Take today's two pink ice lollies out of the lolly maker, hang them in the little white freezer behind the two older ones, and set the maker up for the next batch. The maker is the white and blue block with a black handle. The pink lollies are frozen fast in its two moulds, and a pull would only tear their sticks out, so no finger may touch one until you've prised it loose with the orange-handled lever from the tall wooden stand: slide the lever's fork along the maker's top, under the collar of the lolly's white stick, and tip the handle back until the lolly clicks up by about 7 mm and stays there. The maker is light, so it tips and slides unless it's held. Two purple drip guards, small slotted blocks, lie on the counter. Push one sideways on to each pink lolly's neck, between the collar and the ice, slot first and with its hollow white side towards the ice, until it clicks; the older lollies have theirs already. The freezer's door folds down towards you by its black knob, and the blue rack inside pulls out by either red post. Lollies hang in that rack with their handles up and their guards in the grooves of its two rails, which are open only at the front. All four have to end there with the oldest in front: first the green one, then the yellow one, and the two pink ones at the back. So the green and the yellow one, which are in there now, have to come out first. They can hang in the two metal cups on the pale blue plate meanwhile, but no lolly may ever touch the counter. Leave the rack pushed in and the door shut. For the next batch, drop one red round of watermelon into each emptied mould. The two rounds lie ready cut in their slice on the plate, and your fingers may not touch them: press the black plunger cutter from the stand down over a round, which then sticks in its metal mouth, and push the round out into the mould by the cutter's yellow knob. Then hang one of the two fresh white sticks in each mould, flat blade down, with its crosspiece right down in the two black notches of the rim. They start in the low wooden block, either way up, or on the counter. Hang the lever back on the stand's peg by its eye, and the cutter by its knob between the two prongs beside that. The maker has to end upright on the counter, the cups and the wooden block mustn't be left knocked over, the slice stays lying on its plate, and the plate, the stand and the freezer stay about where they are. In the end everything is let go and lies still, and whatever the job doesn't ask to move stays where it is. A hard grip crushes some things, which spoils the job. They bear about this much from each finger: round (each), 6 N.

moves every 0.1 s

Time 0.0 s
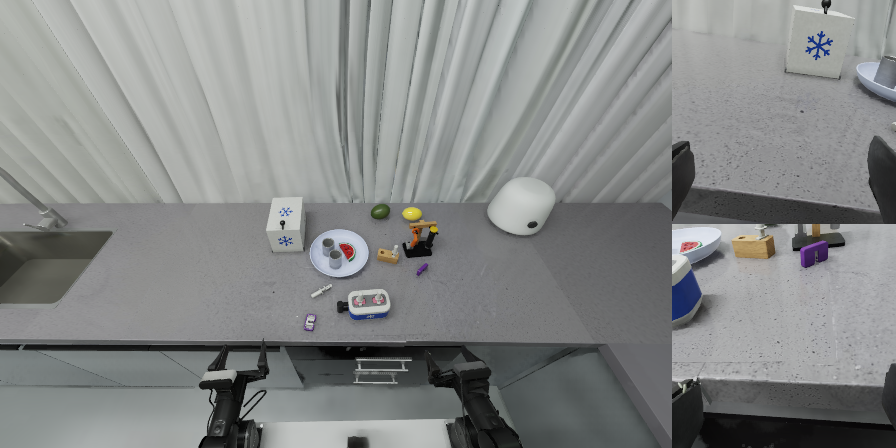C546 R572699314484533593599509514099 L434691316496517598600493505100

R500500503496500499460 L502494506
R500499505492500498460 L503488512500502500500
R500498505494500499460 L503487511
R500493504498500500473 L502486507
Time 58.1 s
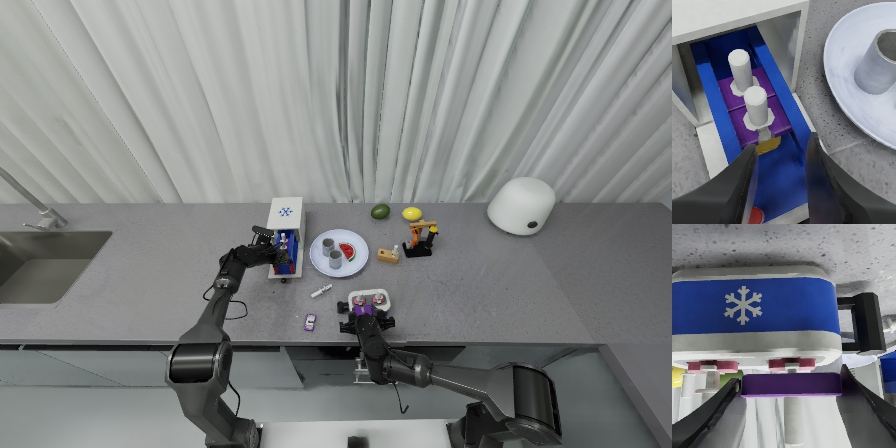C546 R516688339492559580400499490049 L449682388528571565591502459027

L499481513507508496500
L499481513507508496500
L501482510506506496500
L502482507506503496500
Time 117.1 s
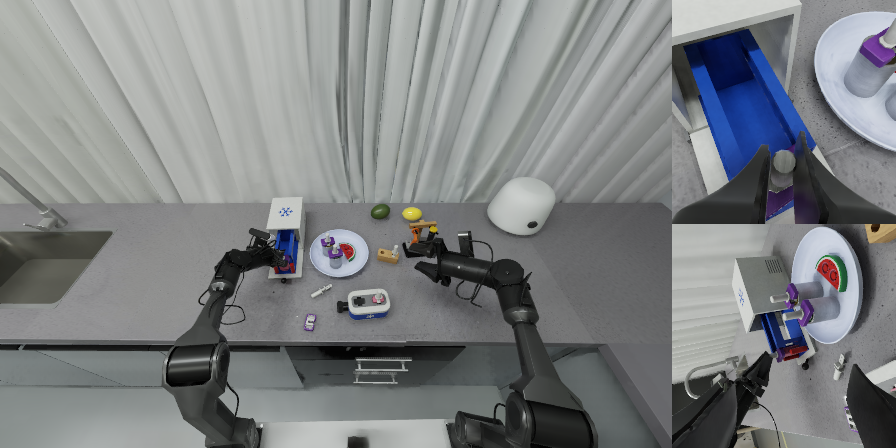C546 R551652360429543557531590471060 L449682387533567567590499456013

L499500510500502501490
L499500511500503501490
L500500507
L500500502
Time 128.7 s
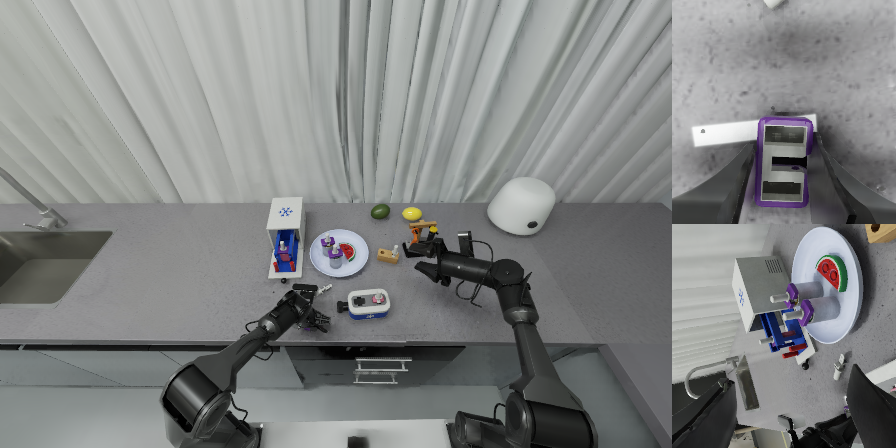C546 R551652360429543557531590471060 L475708338504597524598501483029

hold
hold
hold
R493501496500500502505 L500490500
R485502492500499505505 L500480500
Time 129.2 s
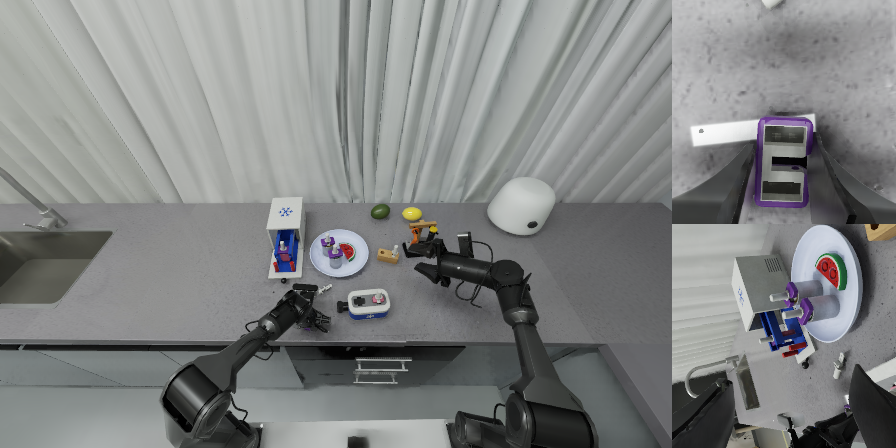C546 R550652359429542556530591470063 L476707338504597524598500483029

R474502487499498509500 L502471500499496496490
R467502484499498512500 L504465500498491493490
R474501488500499510500 L504472499498491493490
R474501487499499510500 L505478499497489491490
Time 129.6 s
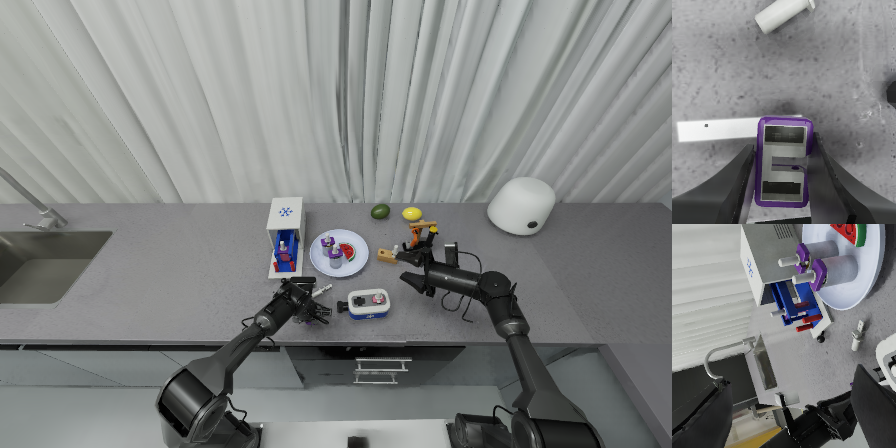C546 R539653353422535552521593470065 L477699339508597523599494489029

R470502486498498511500 L506483499497487489490
R473502487498498510500 L506486500497487490490
R474502487498498509500 L509485500496486488490
R475502488497498508500 L511484501495484486490
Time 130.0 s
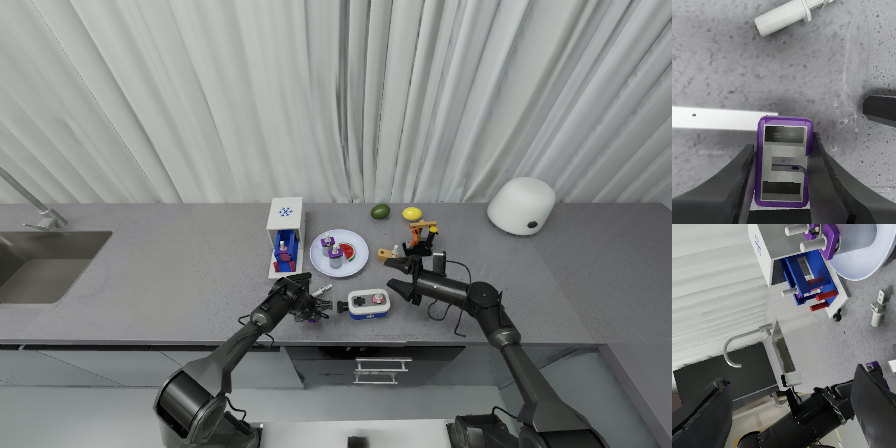C546 R531654349418528551511594467065 L480695340516596522599483503029

R483502492498498505500 L513482501494482484490
R491501496 L514482502494481483490
R497500499 L515481501493481483490
L516481501493481482490
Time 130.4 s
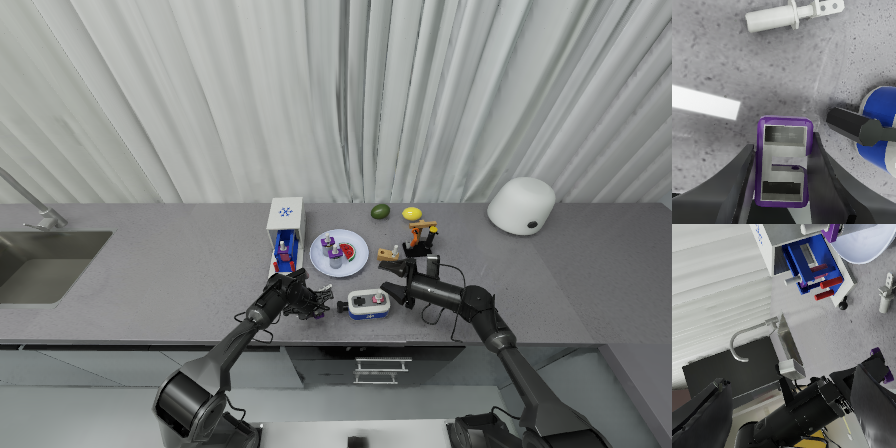C546 R527654347417525549509594466065 L483692341527594520592469524029

L516480501492481482490
L517480502491482482490
L517478502491482482490
L517479501490483481490
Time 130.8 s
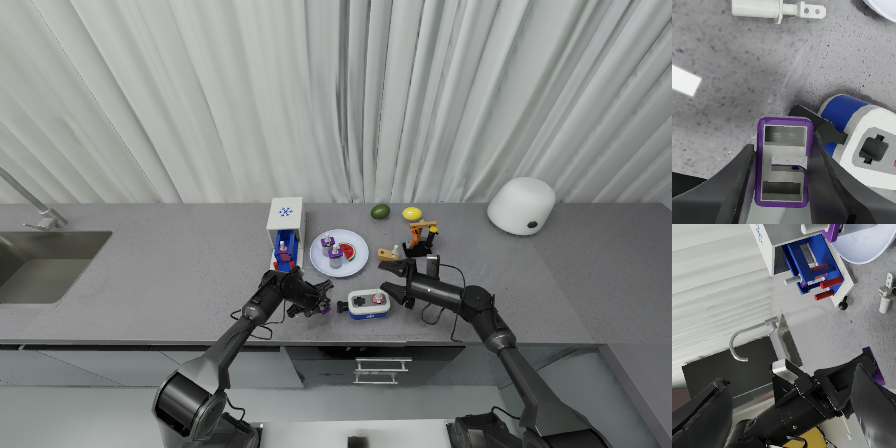C546 R527654347417525549509594466065 L488687342538590520579457544029

L518481501489483481490
L518480501488483481490
L519479501488483481490
L519480501487484481490
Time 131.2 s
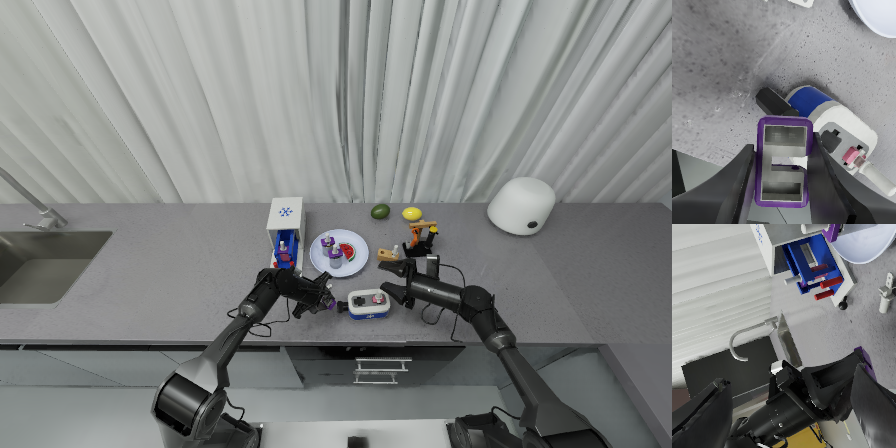C546 R527654347417525549509594467065 L492682343550585519561450562029

L519480501486484480490
L519480502486484480490
L520479502485485480490
L520478502485485480490
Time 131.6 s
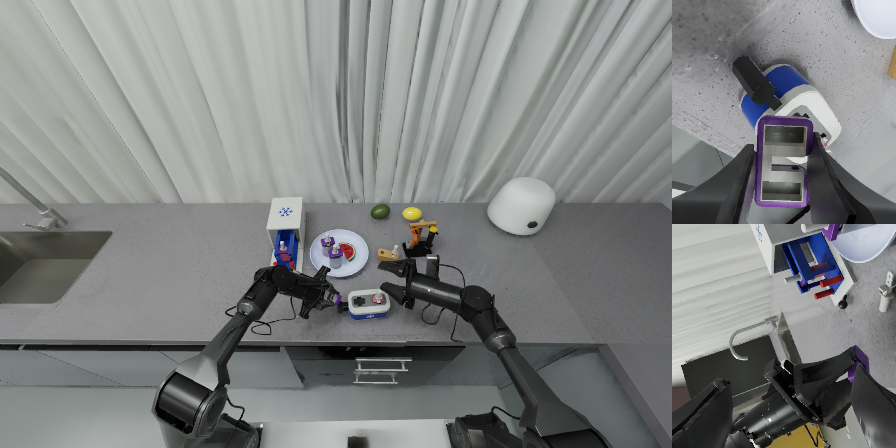C546 R527654347417525549509594467065 L496678344560578518541451577029

L520477502484486479490
L520476502484486479490
L520475502483486479490
L521474502482487479490
